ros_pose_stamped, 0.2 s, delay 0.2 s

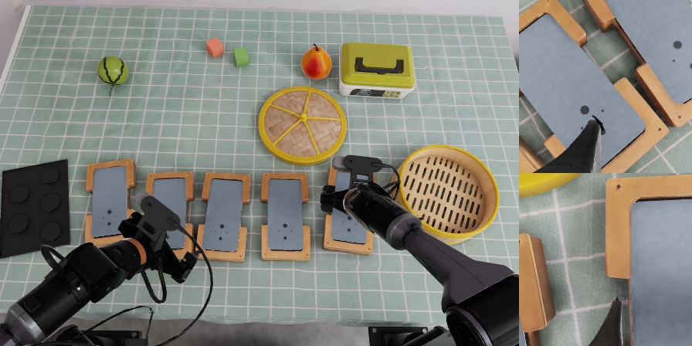R 310 -212 45, 39 -7 -92, -14 -99 2, 84. L 199 150 132, 41 -31 -86, -61 -79 0, 95. Camera 9 -4 872, 40 -1 -91, -1 -100 1
right_pose: {position: {x: 0.3099, y: -0.2122, z: 0.0449}, orientation: {x: 0.977, y: -0.068, z: 0.203, w: 0.024}}
right_gripper: {position: 0.0843}
left_pose: {position: {x: 0.1986, y: 0.1504, z: 0.1323}, orientation: {x: 0.913, y: -0.309, z: 0.252, w: 0.083}}
left_gripper: {position: 0.0949}

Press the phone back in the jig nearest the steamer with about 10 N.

right_pose: {position: {x: 0.2758, y: -0.2099, z: 0.0543}, orientation: {x: 0.988, y: -0.067, z: 0.141, w: 0.015}}
right_gripper: {position: 0.0197}
left_gripper: {position: 0.0953}
